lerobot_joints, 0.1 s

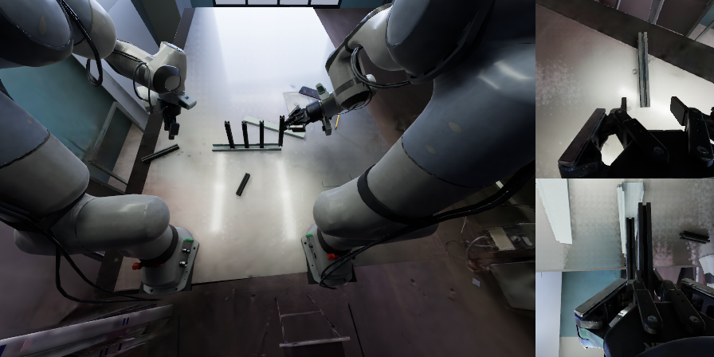R joints -4 7 -4 -139 65 111 -142, 448 -152 164, -1 84 -54, -100 0 2, 20. L joints 5 13 -6 -128 29 122 40, 469 364 109, -25 40 -88, 87 50 -1, 64. Camera -108 -42 704, 49 -5 -87, -4 -100 3
{"right_j1.pos": -3.9, "right_j2.pos": 6.5, "right_j3.pos": -3.9, "right_j4.pos": -139.3, "right_j5.pos": 64.8, "right_j6.pos": 111.1, "right_j7.pos": -142.1, "right_grip.pos": 23, "left_j1.pos": 4.8, "left_j2.pos": 13.0, "left_j3.pos": -6.2, "left_j4.pos": -127.9, "left_j5.pos": 28.5, "left_j6.pos": 121.6, "left_j7.pos": 39.5, "left_grip.pos": 72}

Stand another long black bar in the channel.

{"right_j1.pos": -3.5, "right_j2.pos": 11.4, "right_j3.pos": -2.9, "right_j4.pos": -136.7, "right_j5.pos": 69.0, "right_j6.pos": 111.0, "right_j7.pos": -145.6, "right_grip.pos": 0, "left_j1.pos": 4.4, "left_j2.pos": 15.2, "left_j3.pos": -6.0, "left_j4.pos": -125.9, "left_j5.pos": 30.4, "left_j6.pos": 120.4, "left_j7.pos": 37.5, "left_grip.pos": 71}
